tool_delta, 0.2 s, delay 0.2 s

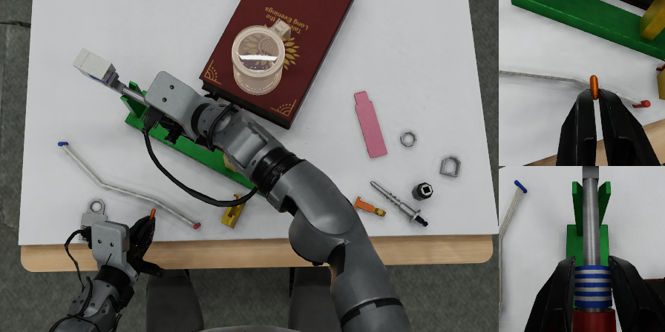R -127 835 241, -64 69 34, 47 0 89, 25. L -160 896 75, 35 51 79, 93 -26 -25, 5. Camera 952, 0 98 18, 100 0 0

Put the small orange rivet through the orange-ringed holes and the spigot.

R500500500500500500475 L528515508478496471495
